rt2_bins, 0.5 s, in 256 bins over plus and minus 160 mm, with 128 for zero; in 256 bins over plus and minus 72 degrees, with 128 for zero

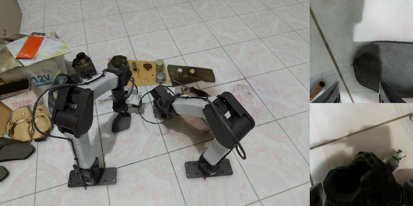R 311 -99 42, 53 -5 -84, -10 -100 0, 87. L 309 123 48, -1 1 -100, -100 3 2, 41. Camera -165 -9 835, 53 -3 -84, -7 -100 -1

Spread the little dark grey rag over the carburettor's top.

0 108 116 168 128 129 129 27 128 128 128 128 128 128 151
